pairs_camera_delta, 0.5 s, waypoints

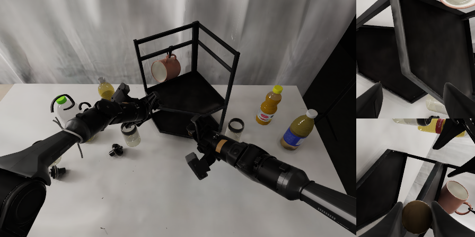R 46 41 610, -51 -25 82, -47 -71 -52, 30. L -83 -32 695, 50 -11 86, 66 -60 -46, 68. Camera 717, -3 -62 -79

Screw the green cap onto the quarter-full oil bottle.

R: position x=-12 y=-4 z=-18 rotation rx=-22.6 ry=-0.7 rz=+14.6 grip=-2 | L: position x=-69 y=-27 z=+28 rotation rx=+12.4 ry=-17.8 rz=-0.9 grip=+17
